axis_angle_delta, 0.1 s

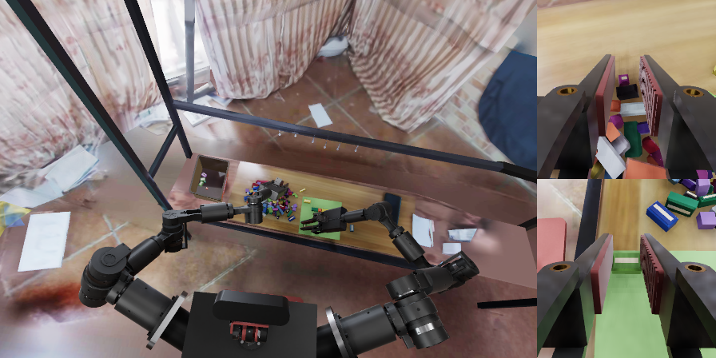R 415 -167 44, 5 66 -75, 100 -6 1, 22. L 628 -59 20, 59 -33 -74, -41 -91 7, 20. Camera -89 -27 1435, 46 3 -89, 10 -99 2

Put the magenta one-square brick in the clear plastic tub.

right position: 0.1 -0.3 -0.2; rotation: 0.96 0.27 -0.06 0.2; gripper: 2.0
left position: 0.4 0.4 0.0; rotation: 0.87 -0.36 0.34 0.6; gripper: 1.9
